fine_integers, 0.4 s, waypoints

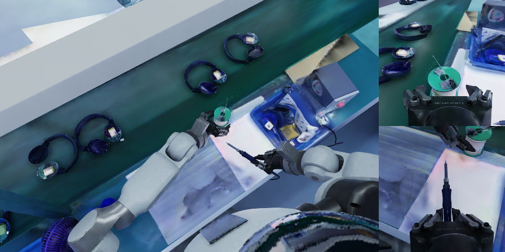R 216 -290 32, 45 22 -86, 43 -90 0, 18. L 425 -275 44, 28 -77 -57, -94 -34 0, 85. Camera 108 56 1008, 34 -19 -92, -49 -87 0
21625,-28979,3246,-28516,-6472,-7676,1849,42532,-27537,4388,19563,-13734,10322,8512

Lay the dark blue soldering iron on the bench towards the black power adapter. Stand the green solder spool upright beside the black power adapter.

21602,-28996,3226,-28508,-6466,-7690,0,43424,-28682,3945,19696,-13717,10286,4582
